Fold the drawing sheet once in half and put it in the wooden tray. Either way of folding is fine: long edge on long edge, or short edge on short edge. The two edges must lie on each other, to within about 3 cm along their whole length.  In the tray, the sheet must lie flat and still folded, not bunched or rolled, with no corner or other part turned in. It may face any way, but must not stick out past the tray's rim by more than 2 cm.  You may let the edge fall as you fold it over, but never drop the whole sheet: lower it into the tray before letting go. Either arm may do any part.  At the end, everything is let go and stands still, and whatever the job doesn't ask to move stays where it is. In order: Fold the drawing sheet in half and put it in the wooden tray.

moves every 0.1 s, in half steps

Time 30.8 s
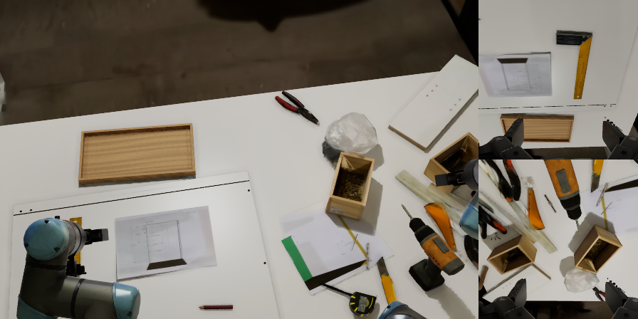C555 R631808454493587548401500485088 L403811414492589545401499486087

L508514503498492498465
L513526508496484496465
L529554513493468491465
L538572519491458489480
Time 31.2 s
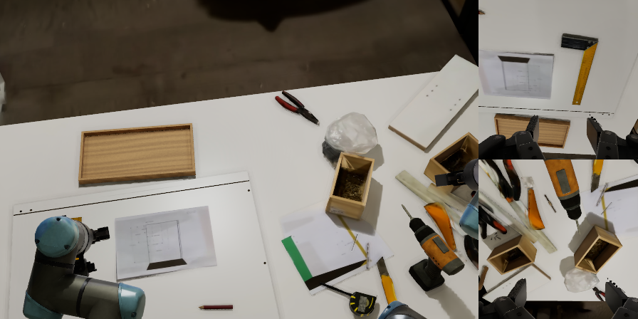C555 R631808454493587548401500485088 L406817416490590542404502473054

L552594522490446485495
L553600526490442485500
L557604527488438482500
L557604527488440482500
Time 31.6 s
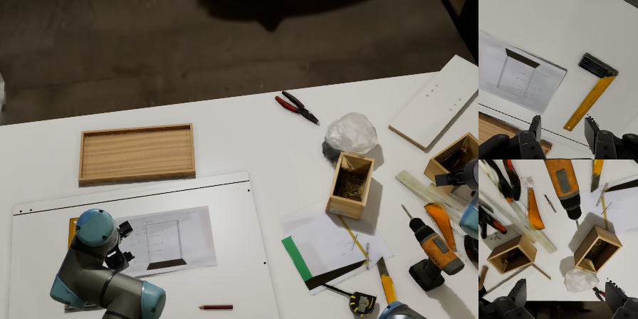C555 R631808454493587548401500485088 L416835420486594531421508440052

L557604527488440482500
L557604527488440482500
L557604527488438482500
L557604527488438482500
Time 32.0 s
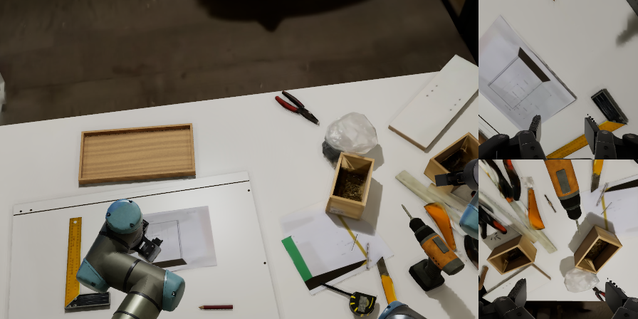C555 R631808454493587548401500485088 L425851424487597520446510416052

L559604527488438482500
L559604527488440482500
L559604525488440482500
L557604525488440484500
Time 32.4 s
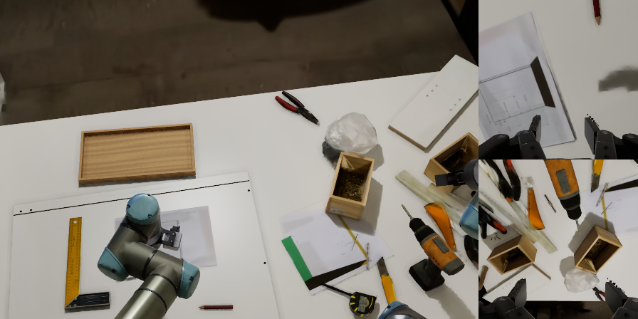C555 R631808454493587548401500485088 L436870429492599508483507402052

L544582519488442484500
L533560514490446485500
L523564511493468491500
L525584513498486496500
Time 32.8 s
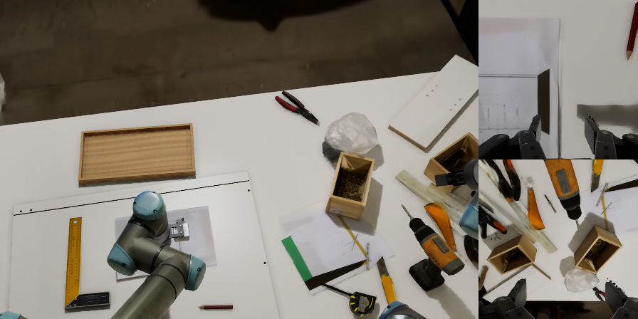C555 R631808454493587548401500485088 L443886433500600500517500401052

L515592508
L508582503
L502560500
L500546500
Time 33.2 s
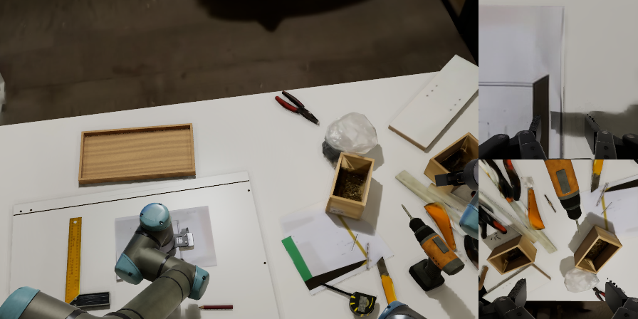C555 R631808454493587548401500485088 L445900433500600500517500401052

L500532500
L500528500
L500516500
L500506500
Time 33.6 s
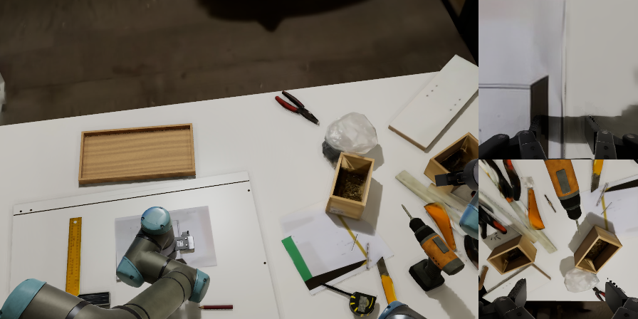C555 R631808454493587548401500485088 L445904434500600500517500401052

hold
hold
L500500500500500500460
L500500500500500500460
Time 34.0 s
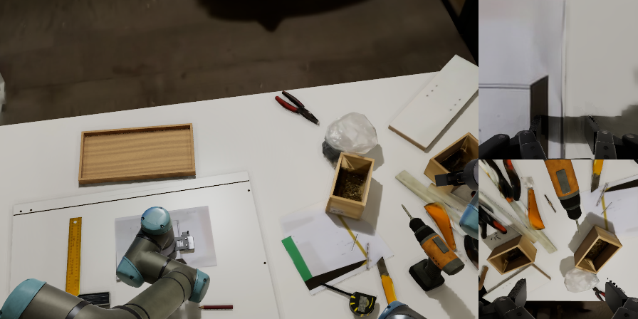C555 R631808454493587548401500485088 L445904434500600500517500401044

L500500500500500500460
L500500500500502500463
L500500500500502500478
L500500500500500500488
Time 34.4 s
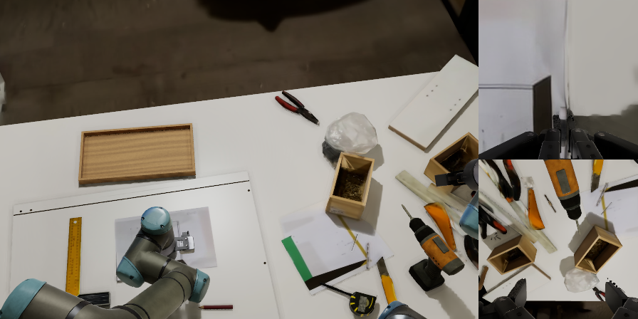C555 R631808454493587548401500485088 L445904434500600500516500401008

L500500500500500500492
L500500500500500500492
L500500500500500500492
hold
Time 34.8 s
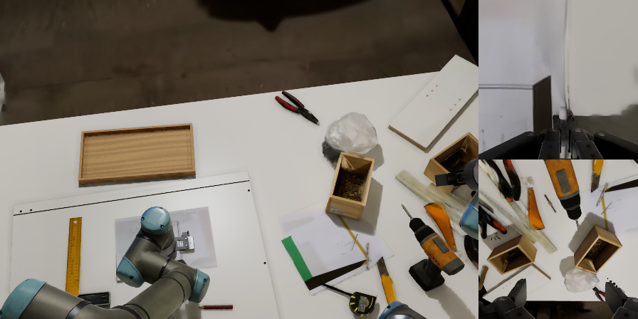C555 R631808454493587548401500485088 L445904434500600500517500401008

hold
L499482506
L499462510
L497418524
L494392532
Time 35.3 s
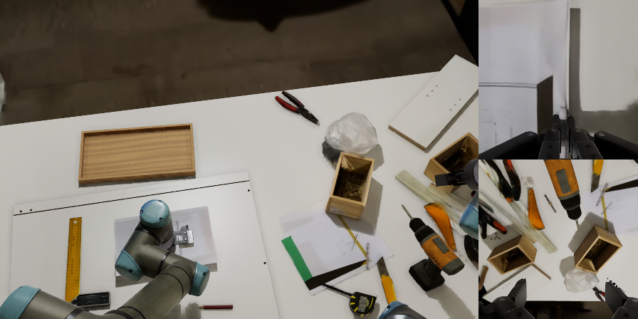C555 R631808454493587548401500485088 L444895436500600500517500401008

L493362543500502500492
L493356543
L492352551
L488356553
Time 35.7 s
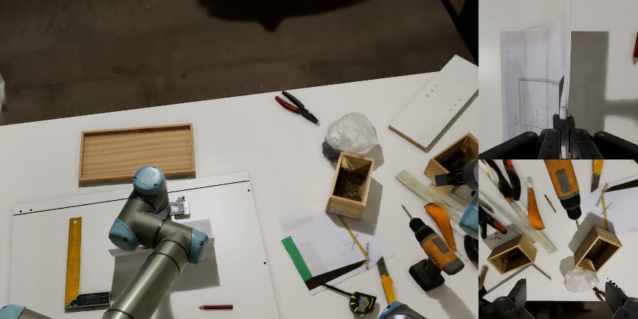C555 R631808454493587548401500485088 L443870444500600499516499401008

L475370574502502500492
L465386589
L453424611504504500492
L446450618506504501492
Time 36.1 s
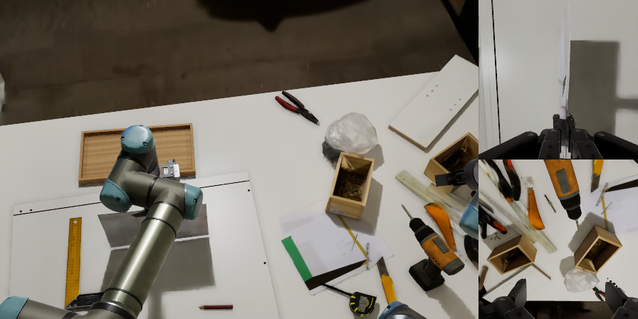C555 R631808454493587548401500485088 L438851458500600501515501401008

L439486626508506501492
L435504627508504501492
L435520627508504501492
L435524627506504501492
